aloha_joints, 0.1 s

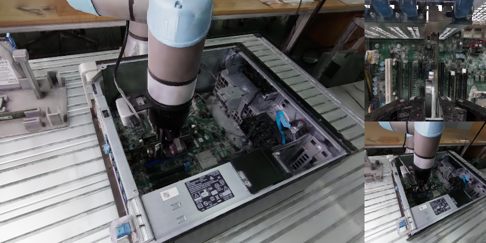R joints 59 -84 123 -129 -89 -121, 457 -111 78, 0 1 -100, -100 -2 0, 16. Camera 701 -243 490, -55 37 -75, 42 90 14
[1.037, -1.465, 2.146, -2.257, -1.561, -2.117, 0.17]

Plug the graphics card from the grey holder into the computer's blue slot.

[1.037, -1.458, 2.148, -2.268, -1.560, -2.117, 0.00]
